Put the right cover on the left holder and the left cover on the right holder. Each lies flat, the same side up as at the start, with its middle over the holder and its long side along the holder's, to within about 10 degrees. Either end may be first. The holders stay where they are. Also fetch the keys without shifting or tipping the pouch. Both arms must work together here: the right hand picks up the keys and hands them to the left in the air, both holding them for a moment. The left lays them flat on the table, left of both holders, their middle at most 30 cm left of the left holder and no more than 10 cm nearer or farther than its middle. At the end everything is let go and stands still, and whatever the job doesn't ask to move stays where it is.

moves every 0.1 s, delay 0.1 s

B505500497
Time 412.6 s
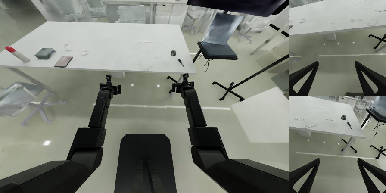C561 R571628350509551586599485499099e577607232 L438633349494556583599514498099e430606232

R500502499 B510501497
R500502499 B515501497
R500502499 B519501496
R500502499 B520501496
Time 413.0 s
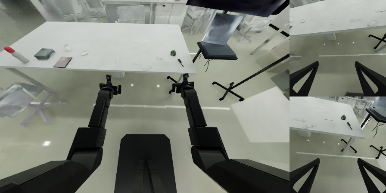C561 R574625350509551586599485499099e580604232 L441630349494556583599514498099e433603232

R500502498 B520502496
R500502499 B520502496
R500501499 B520502496
B520502496
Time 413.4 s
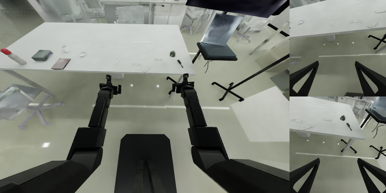C561 R571626351508551586599485500099e577604233 L438631349493556582599514499099e430604233

B521502496
B521502496
B521502496
B521502496
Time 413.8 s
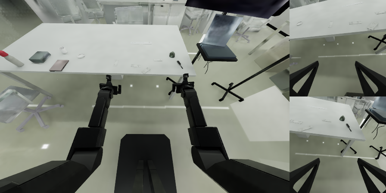C561 R572628350508551586599485500099e578606231 L439632348493556582599514499099e431606231

B520502496
B520502496
B520502496
B520502496
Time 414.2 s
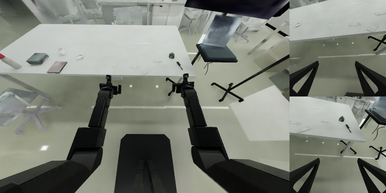C561 R571628351508551586599485500099e577606233 L438632349493556582599514499099e430606232

B520503496
B521503496
B521503495
B521502496
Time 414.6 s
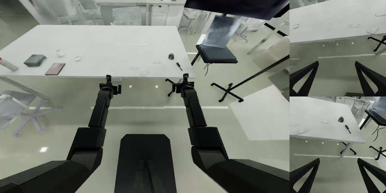C561 R572628351509551586599485499099e578607232 L439633350494556583599514498099e431606233

B521502496
B520502496
B520502496
B520502496
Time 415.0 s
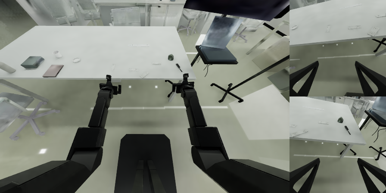C561 R570629352508551586599485500099e577607234 L437634350493556582599514499099e430607233

B520502496
B520502496
B520502496
B520502496
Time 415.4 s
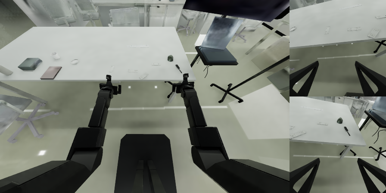C561 R573628352507551586599485501099e581607234 L440633349492556582599514500099e434606232

B521502496
B521502496
B521502496
B521502496
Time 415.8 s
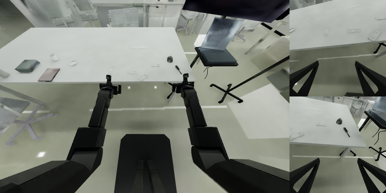C560 R570623350508551586599485500099e576601232 L437628348493556582599514499099e429601231

B520502495
B520502496
B520502496
B520502496
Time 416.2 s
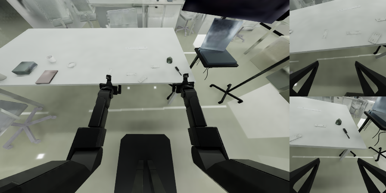C561 R570629351508551586599485500099e577608233 L438634348493556582599514499099e430607231

B520502496
B520502496
B521502496
B521502496
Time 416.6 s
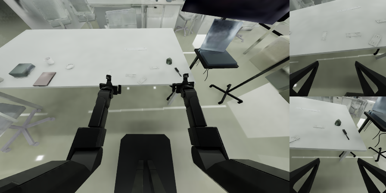C561 R566626354508551586599485500099e572605236 L433631352493556582599514499099e425605235

B521502496
B521502495
B520502496
B520502496
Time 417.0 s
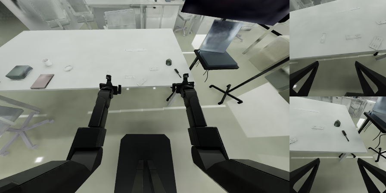C561 R575626354509551586599485499099e581605235 L442631353494556583599514498099e434605236

B520501496
B520501496
B520501496
B521501496
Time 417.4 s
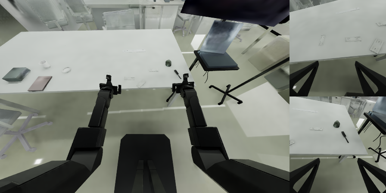C560 R573627352509551586599485499099e579605234 L440632351494556583599514498099e432605234

B521501496
B521501496
B521501496
B521500495
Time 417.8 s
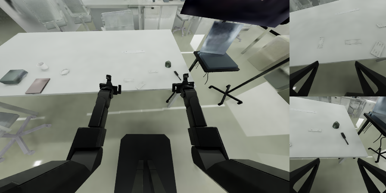C561 R574627354508551586599485500099e580605235 L442631352494556582599514498099e433605235

B520500495
B520500496
B520500496
B520500496
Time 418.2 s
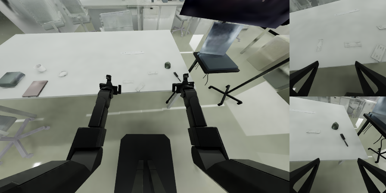C561 R567630353507551586599485501099e575608235 L434634350493556582599514500099e427608233

B521500496
B521500496
B521500496
B521500496
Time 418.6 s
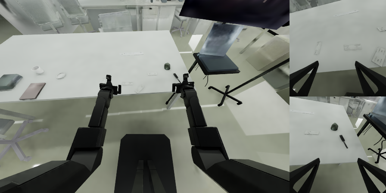C561 R571626351508551586599485500099e578605233 L439631348493556582599514499099e431604231

B520500496
B520500496
B520500496
B521500496
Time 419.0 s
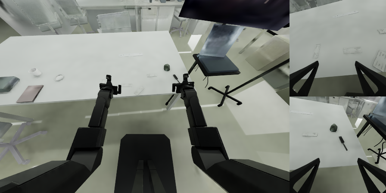C561 R572628351508551586599485500099e579606233 L440633349493556582599514499099e432606232

B521500496
B521500496
B521500496
B521501496
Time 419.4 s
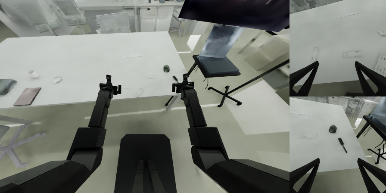C561 R569626354507551586599485501099e577604236 L436631350492556582599514500099e430604233

B520501496
B520501496
B520500496
B520500496
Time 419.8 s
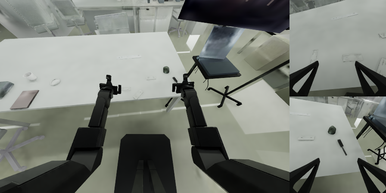C561 R573624347508551586599485500099e579602229 L440629345493556582599514499099e432602228

B521500496
B521500496
B521500495
B521500496
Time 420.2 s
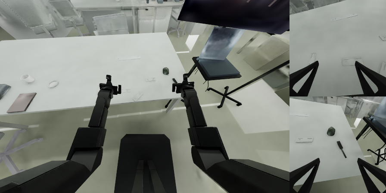C561 R572628353507551586599485501099e579606235 L439633350492556582599514500099e432606233

B521500496
B521500496
B520500496
B520500496
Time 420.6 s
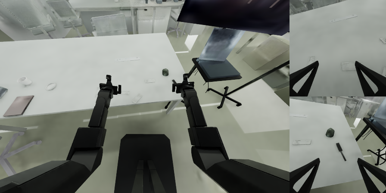C561 R570628353508551586599485500099e576606235 L437633352493556582599514499099e429606235

B520500496
B520500496
B521500496
B521501495
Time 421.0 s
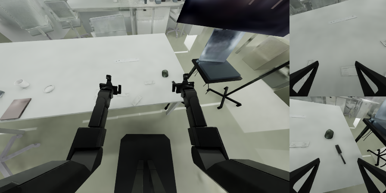C560 R573632351508551586599485500099e580611233 L440637349493556582599514499099e433610232

B521501495
B521501496
B521500496
B521500496
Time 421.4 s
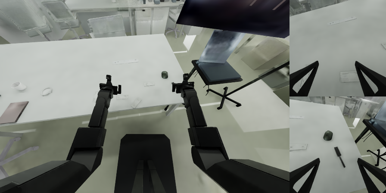C561 R572629354509551585599485499099e578607236 L439634353494556583599514498099e431607237

B521500496
B521500496
B520500496
B520500496
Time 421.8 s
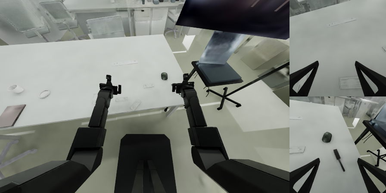C561 R566629354507551586599485501099e574607236 L434634350492556582599514500099e427607234

B520500496
B520500496
B521500496
B521500496
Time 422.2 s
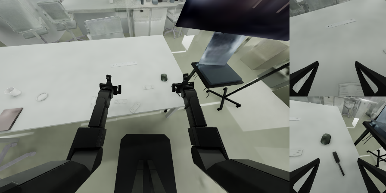C560 R570629353507551586599485501099e578607235 L437633350492556582599514500099e431607233

B521501496
B521501496
B521501496
B521500496
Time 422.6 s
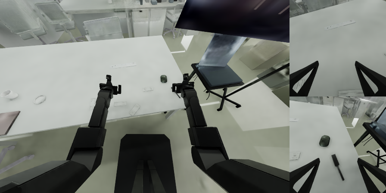C561 R570623354508551586599485500099e577602236 L437628352493556582599514499099e430601235

B521500496
B520500496
B520500496
B520500496
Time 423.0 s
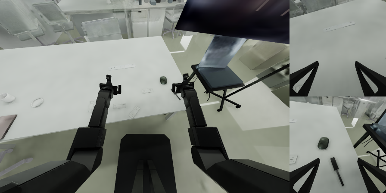C561 R569626350509551586599485499099e575604232 L436630349494556583599514498099e428604232

B520500496
B521500496
B521500495
B521500495
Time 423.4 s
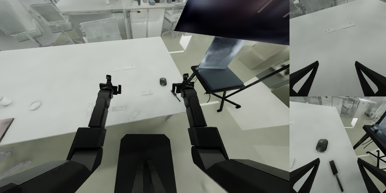C561 R573628352508551586599485500099e579606234 L440633350493556582599514499099e432606233

B521501496
B521501496
B521501496
B521500496
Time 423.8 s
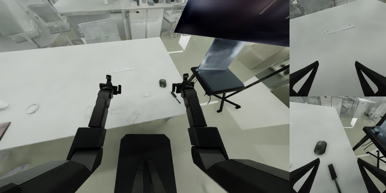C561 R572629349508551586599485500099e578608231 L439634347493556582599514499099e431607231

B520500496
B520500496
B520500496
B520500496
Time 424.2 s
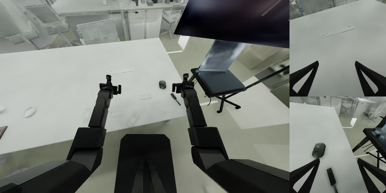C561 R570626350509551585599485498099e575605232 L438631350495556583599514497099e428604234

B521500496
B521500496
B521501496
B521501496
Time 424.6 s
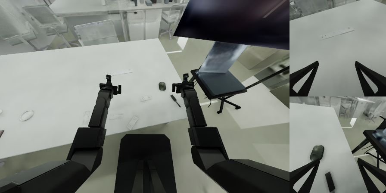C561 R572628352509551586599485499099e578607234 L439633351494556583599514498099e431606234

B521501496
B521500496
B521500496
B521500496
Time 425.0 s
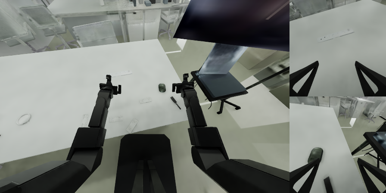C561 R572628350508551586599485501099e579607232 L439633348493556582599514499099e432606231

B516500497
B511500498
B506500499
hold
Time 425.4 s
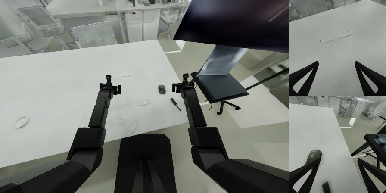C561 R574627352508551586599485500099e581605234 L441631350493556582599514499099e434605233

hold
hold
hold
L504501499499502501470
L507501498497504502469
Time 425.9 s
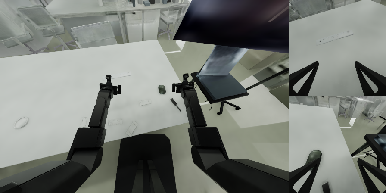C561 R574627352508551586599485500099e581605234 L441632349493556582599514499092e434605233

L516503496494508504483
L521502495493511506500
L524499495492513506500
L526495496492515507500
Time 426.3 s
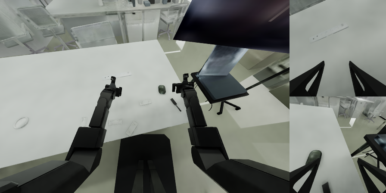C561 R574627352508551586599485500099e581605234 L448636346499566575598517486067e432604234

L526492499494515507500
L526492500494514507500
L527495498493514507500
L527495498493515506500
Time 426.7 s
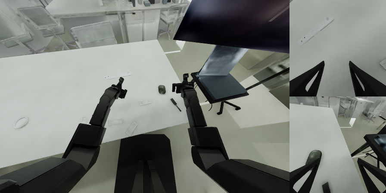C561 R574627352508551586599485500099e581605234 L459638342507577563591522464067e430603238

L526496498492515506500
L525497498492514507500
L526499498492514507500
L527503495491514506500
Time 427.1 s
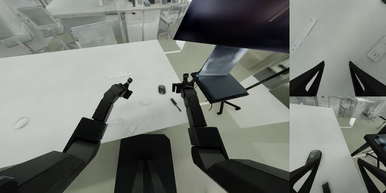C561 R574627352508551586599485500099e581605234 L469639340511586550579524443067e430601245

L527504495490514506500
L527504496490514506500
L532503497491514505500
L534503495490514505500
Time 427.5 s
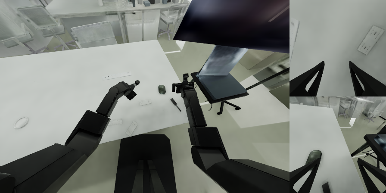C561 R574627352508551586599485500099e581605234 L478641336510593534563521425067e431599254

L533504494490514505500
L531504496490514505500
L530504495490514505500
L527503496492512505500
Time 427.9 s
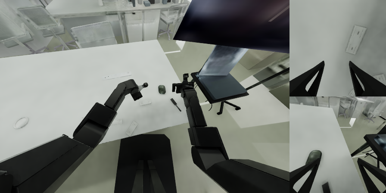C561 R574627352508551586599485500099e581605234 L489643333507598517546512412067e437597263

L521502497494509504500
L517502497495507503500
L514501498496506502500e505491517
L514500499496506501500e504490517
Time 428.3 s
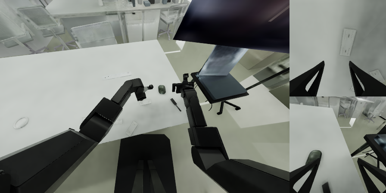C561 R574627352508551586599485500099e581605234 L496645331504600507535505406067e442595269

L508500502498505504500
L507500501498504503500
L511499499498504501500
L511498500498503500500
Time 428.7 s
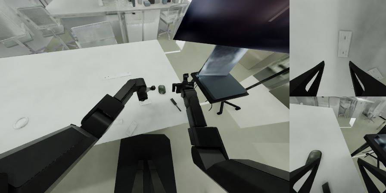C561 R574627352508551586599485500099e581605234 L498646330501600503529502404067e444593273

L510498501498504501500e501490514
L510498500499504501500e500489515
L501498503501503503500
L499500502
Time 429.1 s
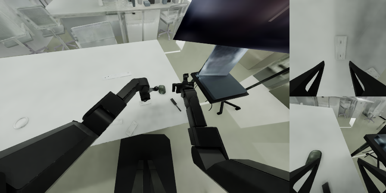C561 R574627352508551586599485500099e581605234 L503645329500600500524500403067e445591277

L499500502
L499499502
L499498503
L499498503
L499498502
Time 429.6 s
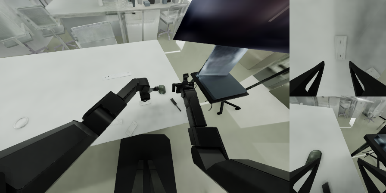C561 R574627352508551586599485500099e581605234 L503646329500600500524500403067e445590277

hold
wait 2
L501511498
L504522495
L503528492
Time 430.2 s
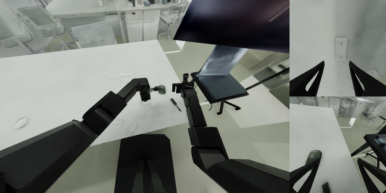C561 R574627352508551586599485500099e581605234 L503647330501600501524501403067e445590278

L505526490
L506522490498499500500
L509518489
L510516489e506500501
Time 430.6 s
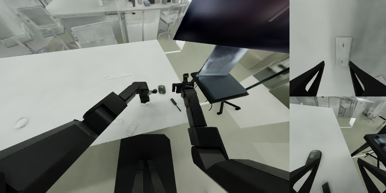C561 R574627352508551586599485500099e581605234 L502655330499600502526502403067e446590278

L509515488e505500501
L505510491
L504507496
L505508497
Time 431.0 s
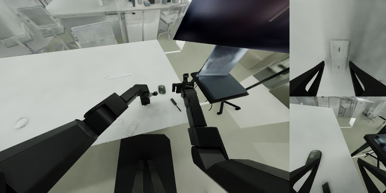C561 R574627352508551586599485500099e581605234 L503660327500600500526500403067e447590278

L504509497
L506507497
L506507496
L505507495
